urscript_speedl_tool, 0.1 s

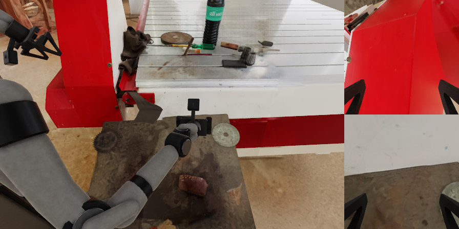R 107 535 527, 20 46 87, 98 -12 -16, 89. L -442 301 627, 47 83 30, -86 36 35, 89. Camera 599, 1 69 72, 100 -2 0

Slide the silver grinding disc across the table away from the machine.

speedl(in_tool([0.031, 0.150, 0.021, -0.68, 0.10, 0.51]), a=5) # right
rq_move(2) # right
speedl(in_tool([0.000, 0.000, 0.000, 0.00, 0.00, 0.00]), a=5) # left
rq_move(3) # left
